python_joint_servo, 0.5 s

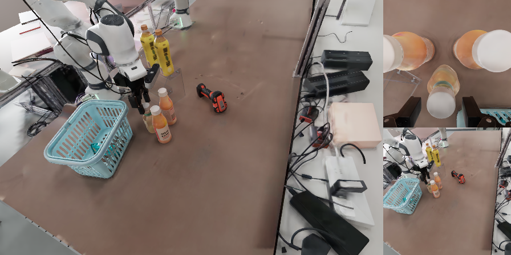R joints 7 -17 -26 -153 -12 137 -21, 383 -126 153, 0 0 -100, 21 -98 0, 55. Camera 874 -607 718, -33 57 -75, 92 38 -11
arm.servo_j([0.129, -0.303, -0.460, -2.664, -0.211, 2.384, -0.361])
arm.gripper.move(0.055)

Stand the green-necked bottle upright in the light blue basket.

arm.servo_j([0.132, -0.300, -0.465, -2.667, -0.208, 2.394, -0.366])
arm.gripper.move(0.000)
